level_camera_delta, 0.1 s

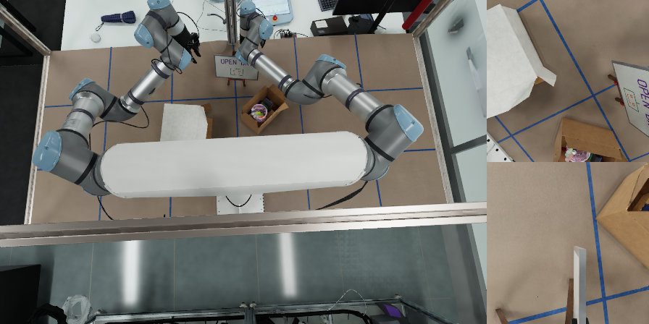R 5 1440 917, -2 96 -28, -9 -28 -96, 6. L -228 1176 761, 31 94 -16, 46 0 89, 36. Camera 1645, -1 98 22, 100 1 0

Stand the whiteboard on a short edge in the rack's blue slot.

R495479480507500500494 L500500500500500500499
